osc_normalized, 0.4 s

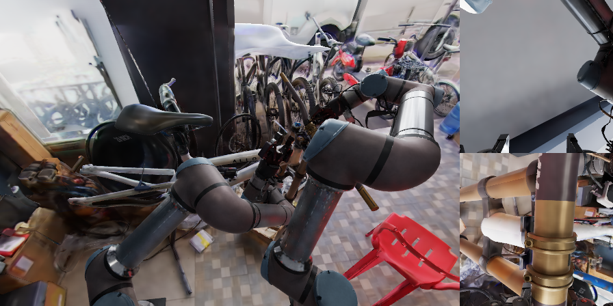R 623 -418 1222, 12 71 -70, -14 71 69, 36. L 455 -257 1313, 32 -45 83, 25 -81 -54, 61. Camera -109 -28 1841, 69 -3 -72, -9 -100 -3

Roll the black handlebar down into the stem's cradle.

[-0.001, 0.002, -0.001, -0.002, -0.004, 0.000, 1.00, 0.000, 0.005, 0.003, 0.000, 0.000, 0.000, -0.41]
